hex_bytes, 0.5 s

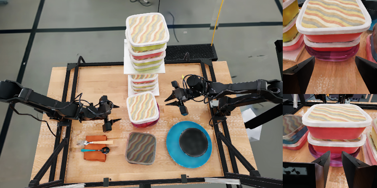R 141 824 292, -85 49 -18, -20 3 98, 18. L -123 840 237, 84 50 19, 21 2 -98, 65. Camera 968, 0 92 38, 100 0 0

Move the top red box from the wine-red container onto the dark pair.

86C8048CE7FD7F6802CAA8587F68C58028098022DC
